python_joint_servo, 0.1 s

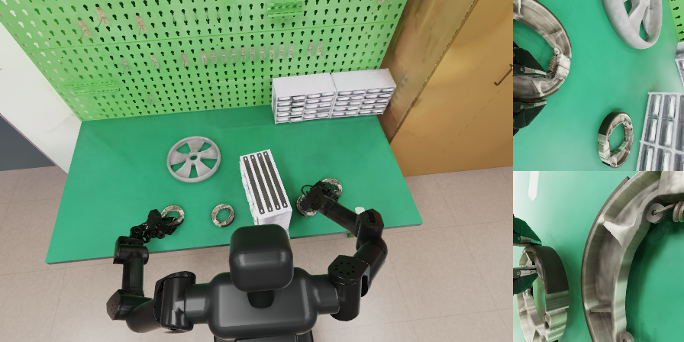R joints -48 -41 82 -72 59 27 74, 528 -412 31, 25 -61 -75, 93 37 1, 24. L joints 3 42 -1 -70 12 -2 -60, 436 384 27, 49 -65 -58, -80 -60 0, 27. Camera -119 5 1371, 52 -2 -85, -6 -100 -2
right.servo_j([-0.835, -0.712, 1.429, -1.256, 1.026, 0.477, 1.298])
right.gripper.move(0.024)
left.servo_j([0.051, 0.742, -0.016, -1.220, 0.206, -0.033, -1.052])
left.gripper.move(0.027)

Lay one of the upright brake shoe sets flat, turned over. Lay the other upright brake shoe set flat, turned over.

right.servo_j([-0.836, -0.703, 1.436, -1.237, 1.031, 0.468, 1.295])
right.gripper.move(0.000)
left.servo_j([0.036, 0.733, -0.019, -1.193, 0.207, -0.050, -1.057])
left.gripper.move(0.000)
